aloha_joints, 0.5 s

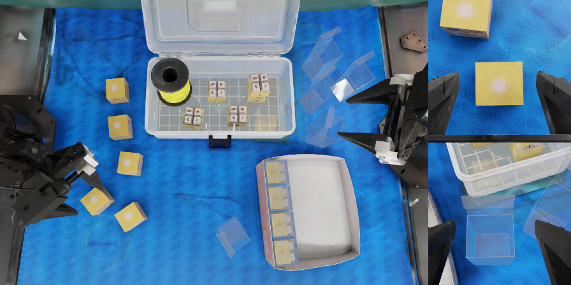R joints 21 -56 75 130 -39 -110, 24 -249 144, 24 73 -64, 95 -30 1, 62. L joints -20 -31 69 -37 26 58, -129 262 85, -41 -37 -83, -67 74 0, 57. Camera -138 10 678, 20 0 -98, 1 -100 0
[-0.345, -0.544, 1.206, -0.644, 0.460, 1.006, 0.92, 0.365, -0.973, 1.310, 2.261, -0.680, -1.926, 1.00]

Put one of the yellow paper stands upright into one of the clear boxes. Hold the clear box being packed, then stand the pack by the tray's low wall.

[-0.337, -0.549, 1.207, -0.649, 0.460, 1.009, 0.90, 0.346, -0.931, 1.303, 2.274, -0.641, -1.932, 1.00]
